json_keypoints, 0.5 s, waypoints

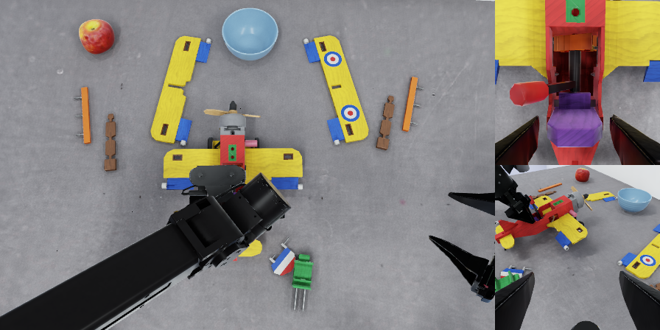R 262 -297 203, 50 78 -38, 85 -53 0, 72. L 304 21 86, 43 1 -90, 2 -100 0, 56. Camera 145 -8 766, 32 0 -95, 1 -100 0
{"right": {"points": [202.3, -391.0, 248.2, 222.9, -272.5, 202.8, 300.5, -321.7, 202.9]}, "left": {"points": [251.8, 20.8, 194.5, 304.7, -16.8, 86.6, 303.2, 59.7, 86.3]}}

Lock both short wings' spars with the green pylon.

{"right": {"points": [201.0, -389.8, 250.3, 221.0, -271.0, 205.3, 299.4, -320.4, 205.2]}, "left": {"points": [226.1, -8.5, 234.8, 255.8, -46.9, 118.5, 258.3, 30.1, 119.2]}}
